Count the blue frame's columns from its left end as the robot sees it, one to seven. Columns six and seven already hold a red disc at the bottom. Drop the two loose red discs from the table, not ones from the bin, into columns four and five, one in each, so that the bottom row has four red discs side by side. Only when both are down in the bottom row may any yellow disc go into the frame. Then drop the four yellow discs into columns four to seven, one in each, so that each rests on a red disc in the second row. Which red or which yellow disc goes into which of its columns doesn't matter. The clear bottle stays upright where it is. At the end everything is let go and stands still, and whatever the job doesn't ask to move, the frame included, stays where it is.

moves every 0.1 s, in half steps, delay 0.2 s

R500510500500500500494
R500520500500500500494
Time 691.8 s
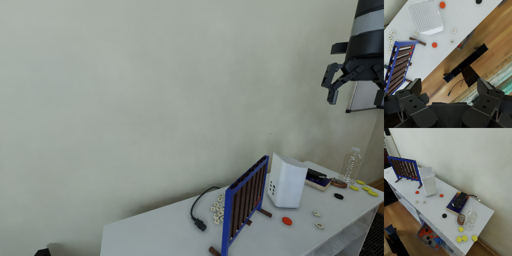C516 R605513351500600498593499464085

R497536499501480493489
R495550498501462488489
R490566498503432477488
R487580499503410466489
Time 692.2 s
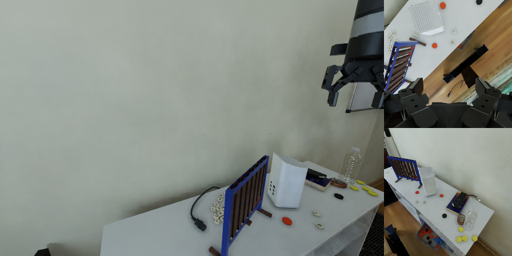C516 R605514352501600499594499466080

R483590501501392458487
R480598504501382452487
R478602505498378446488
R475606507498376442488
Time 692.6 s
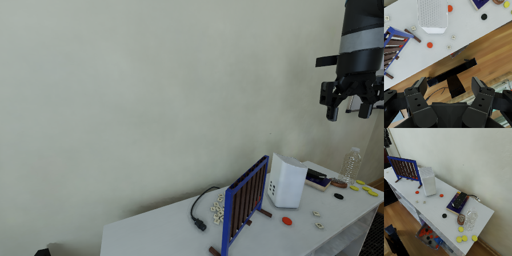C516 R604523352513599503599487499068

R473610508495376439487
R472612510493376435489
R472616510493378433487
R470618511490380432488
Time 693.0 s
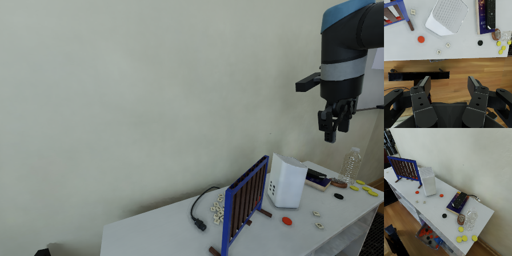C516 R601535354532594515581465547057

R470622511487382431491
R468626512485384430491
R468630512482386429500
R470634511480388430500
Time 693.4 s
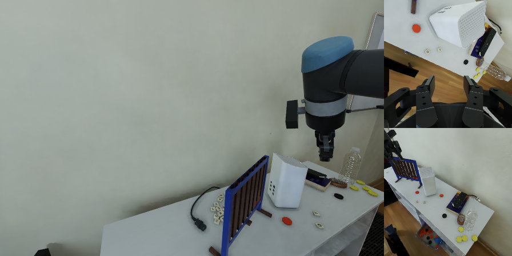C516 R597549356545584532536451579045

R470638511476392432500
R472642510474396435500
R474652511470398437500
R475660513467400440500
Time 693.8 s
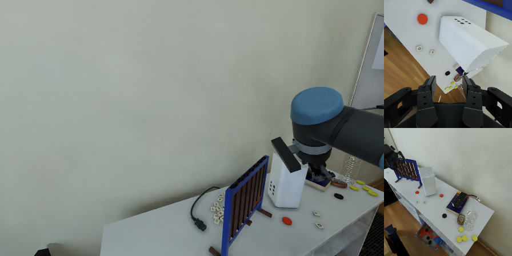C516 R593564359548573548482454587041

R480668513464404444500
R481674513464410448500
R487670510468422457500
R493664510469434465500
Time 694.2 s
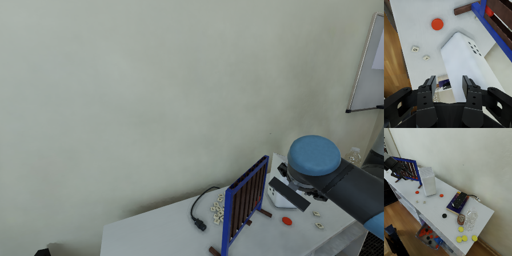C516 R589583362543569559438475574041

R500644509477450473500
R503626507483464481500
R504596505488478488500
R505572502493488494500
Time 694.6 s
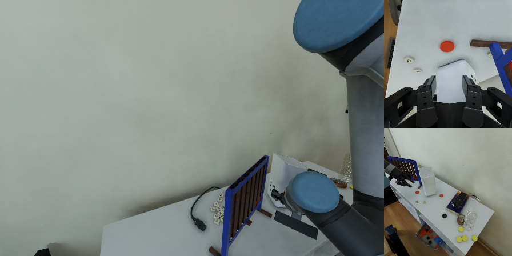C516 R587602364536570562416495555041

R504546500497494497500
R504528500
R504516498
R504508498
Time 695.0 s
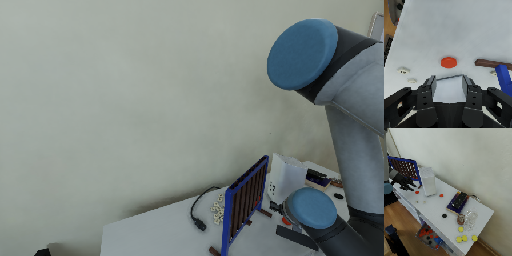C516 R587612364534570562413499549041

R504506498
R504504498
R504502498
R501502497
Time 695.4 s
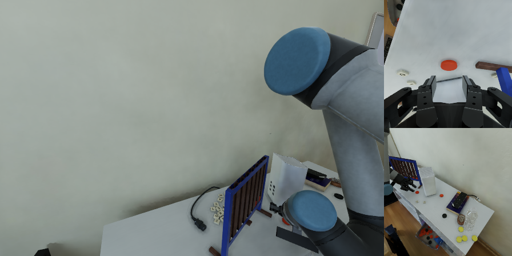C516 R588613364534570562412500548041

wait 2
R502506504
R504512509
R507522516
R510530522
R510532522
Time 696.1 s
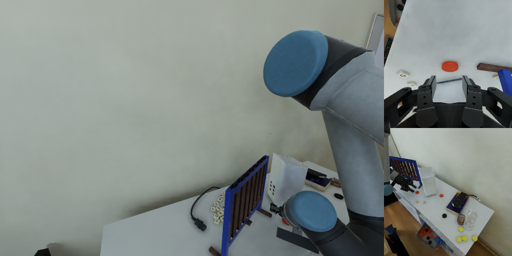C516 R588614364534571562413500548041

R510534522
R507528516
R506522513
R504514509
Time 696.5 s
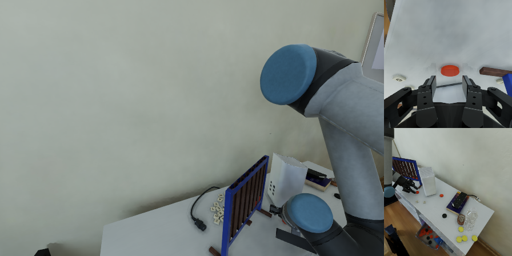C516 R589618367534571562413500548041

R501508506
R500504504
hold
hold
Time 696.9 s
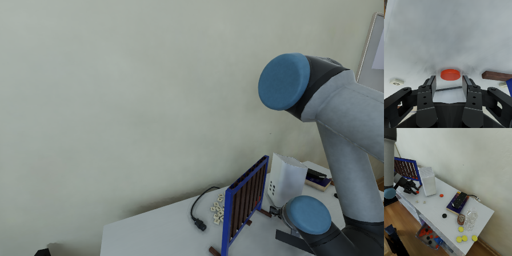C516 R590620368534571562413500548041

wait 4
R500498500500500500494
R500498500500500500494
R500498500500500500494
hold
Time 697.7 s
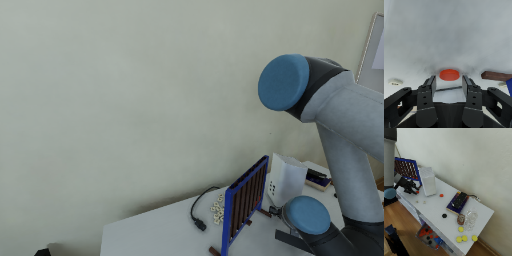C516 R590620368534571562413500548041

hold
hold
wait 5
R500500500500500500465
R500500500500500500465
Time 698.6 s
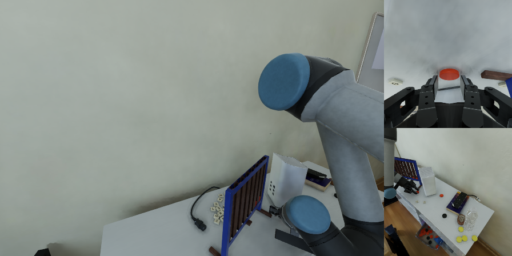C516 R590620368534571562413500548035

R500500500500500500465
hold
R500500500500500500472
R500500500500500500471
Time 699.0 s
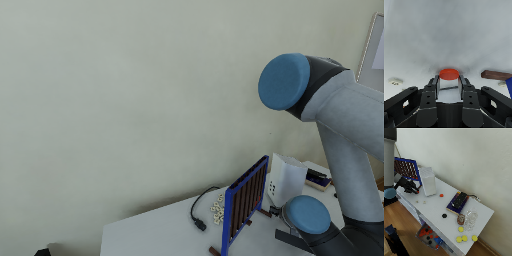C516 R590620368534571562413500548029

R500490500500500500471
R498478501
R494442501500504504490
R489412500501506508490
R478372494505522531490
R469344490508536553490
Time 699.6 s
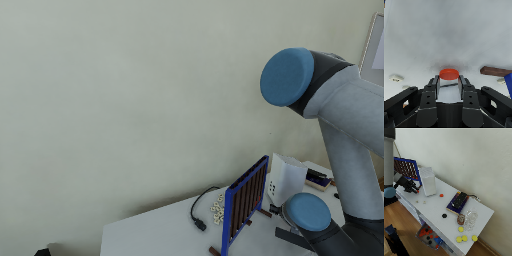C516 R590617368534571562413500549029

R457328482509550579490
R449322474510560596490
R444328468506566607490
R438336464500568614490
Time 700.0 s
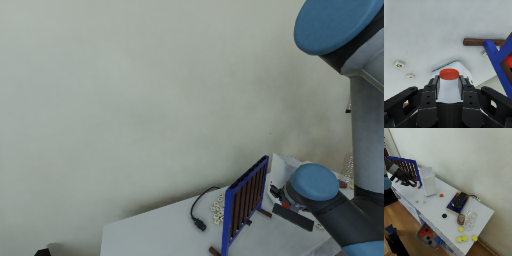C516 R586600368528575560421482559029

R435346461495570618490
R430356461490570620490
R425366459485570620490
R421374459479570621490
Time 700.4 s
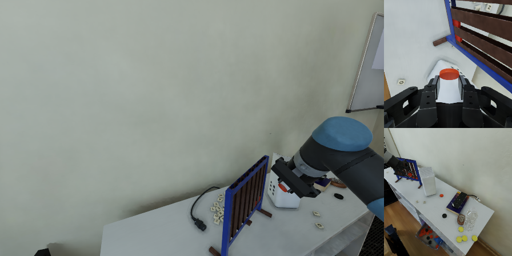C516 R579580364507583556457452576029

R416386458474570619490
R412394460469570618490
R411412461466570611490
R410426463463568604490
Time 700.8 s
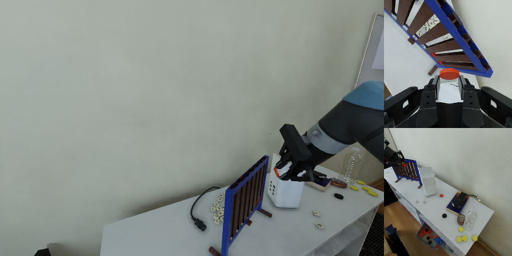C516 R570564360480583552507449586029

R414448468463564590490
R420466472465558579490
R429486479469548564490
R438502484474540551490
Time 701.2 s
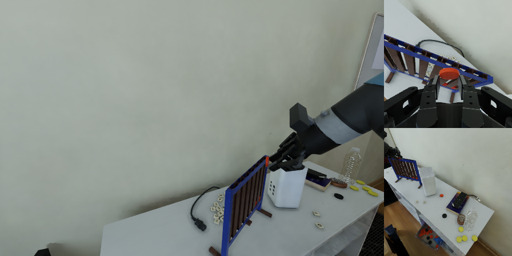C516 R559555355458576549550474583029

R451512489482528534490
R462516493487518521490
R475514493492510512490
R485510496496504506490
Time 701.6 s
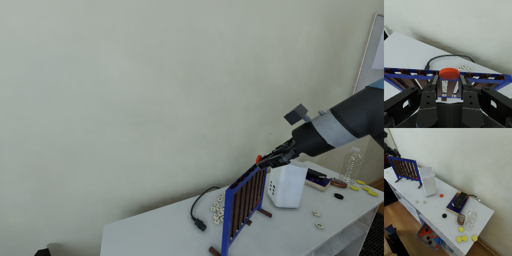C516 R551554353450571549567496574029

R491504500
R494502501
R496500500
hold
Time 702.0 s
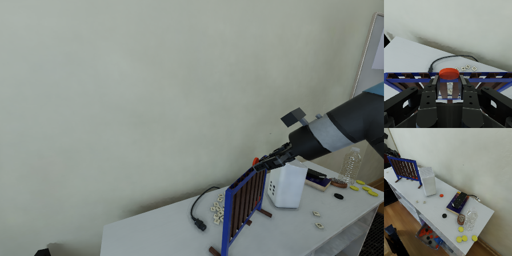C516 R549556353449571549569500572029

hold
hold
hold
hold
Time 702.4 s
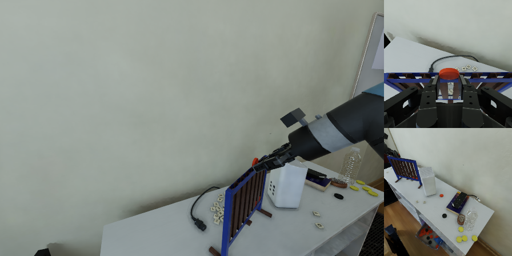C516 R549556352449571549569500572029

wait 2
R498502505
R495506509
R494510511
R494512511
R496514511
R497514508
R498514505
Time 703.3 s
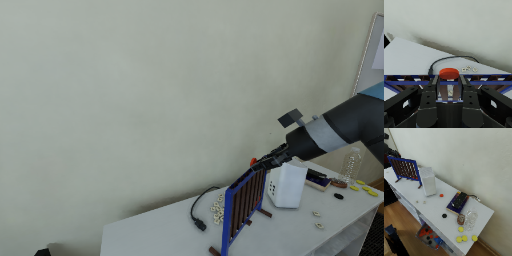C516 R548556354449571549569500572029

R498514505
R498514505
R500512504
R500512504
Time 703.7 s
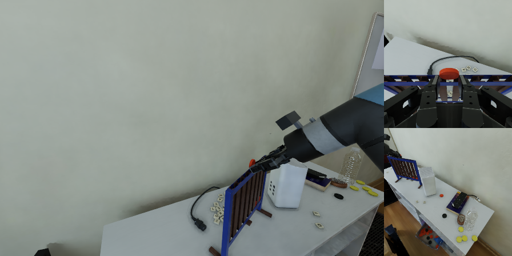C516 R548558355449571549569500572029

R501512502
R501508502
R501506502
R502504499
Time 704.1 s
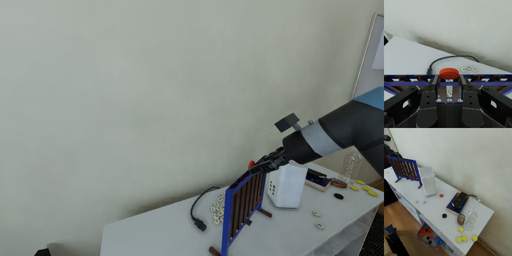C516 R548559355449571549569500572029

hold
hold
hold
R502502499499500498514
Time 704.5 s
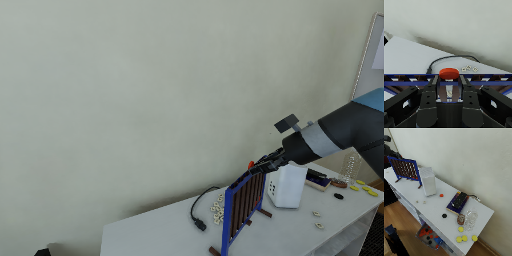C516 R548560355449570549569500572029

R502502499499500498513
R502502499500500500513
R500500500500500500513
R500498500500500500509
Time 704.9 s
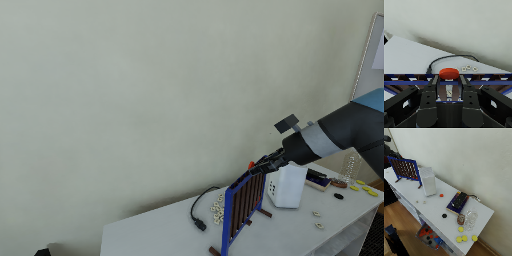C516 R548560355449571549569500572031

hold
hold
hold
hold
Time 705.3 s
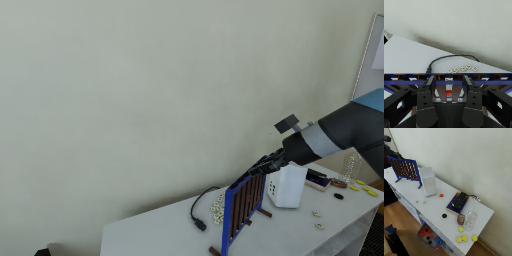C516 R548560355449571549569500572042

hold
hold
hold
R507496501
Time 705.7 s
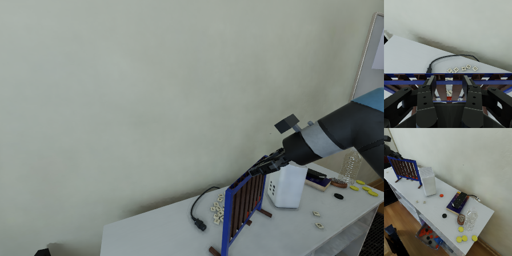C516 R548560355449571549569500572042

R514492502
R534484507500488496500
R551480511502476490500
R571474521503458481500
R585472530503444477500
R596470543506432473500
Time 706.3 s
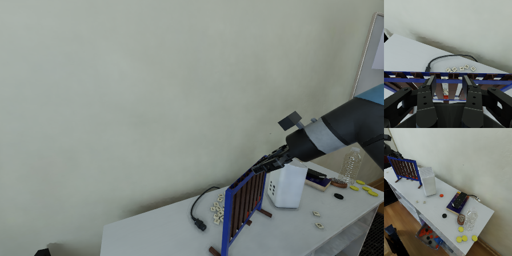C516 R551558356448572547566499575042

R602470553507422471500
R606470567510416469500
R609472574514412468500
R611474584519406468500
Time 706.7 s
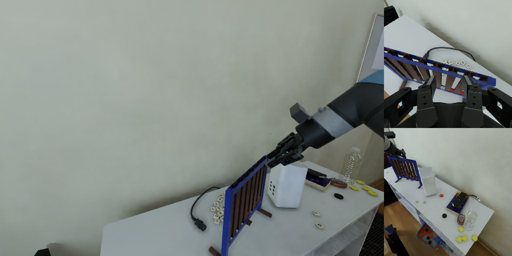C516 R562555361447577534543491590042

R614478590522402466500
R615484598527398466500
R616488604529394466500
R616496609535392465500
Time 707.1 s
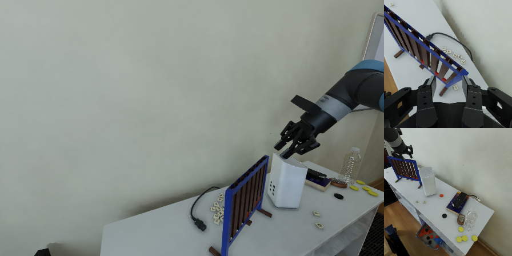C516 R575552371448583519505480598042

R615500611539390465500
R614506614545390467500
R612512615548388470500
R609520614551388473500
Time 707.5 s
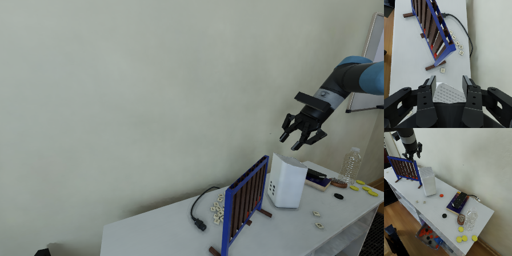C516 R589551384455589509458470586042

R606526611555388476500
R602532608561390480500
R599538605563390483500
R595548600566392486500
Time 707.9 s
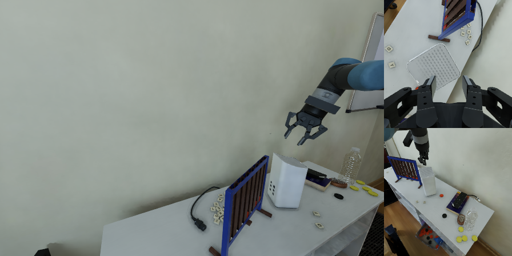C516 R602553397461592509422462549042

R593556597569394489500
R587568588571396493500
R583578584573398496500
R577594571574400498500
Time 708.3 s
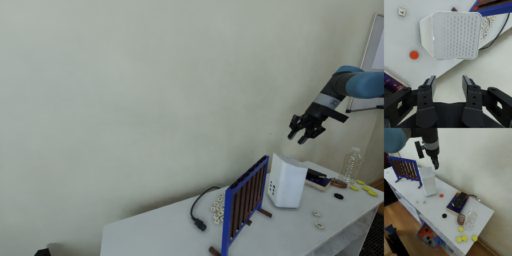C516 R613558410461590516408460498042

R570608561574402500500
R561634543575404502500
R549654527574408505500
R531674502568418505500
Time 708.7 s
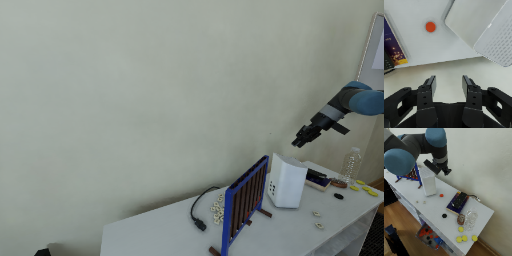C516 R622569419452584524419469450042

R515686480562426506500
R498680461550442504500
R486670449540454502500
R478646446527468501500
